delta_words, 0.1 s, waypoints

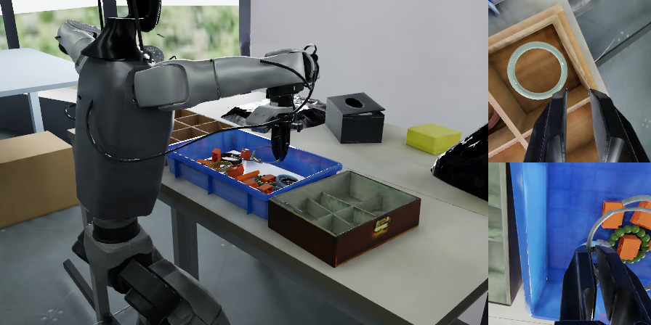R 78 355 925, -2 100 -9, -75 5 66, 5. L -257 358 1150, -13 94 -33, -94 -22 -26, 16. Camera 454, 0 37 93, 100 0 0

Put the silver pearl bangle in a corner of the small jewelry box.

R left 4 away 2 tipaway 1 tipleft 1 close 5 L right 4 up 2 near 2 tipright 1 close 1
